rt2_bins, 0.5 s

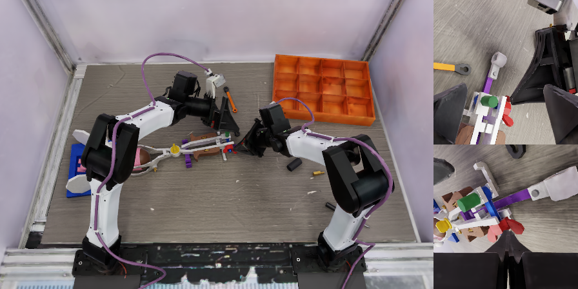R 342 -66 52, 43 51 -74, -33 -68 -66, 0. L 400 -42 101, 11 -90 -42, -67 -37 64, 89. Camera -162 -9 962, 49 1 -87, -1 -100 -2

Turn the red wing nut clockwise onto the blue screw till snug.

0 128 128 128 127 128 126 255 128 128 128 128 128 128 0
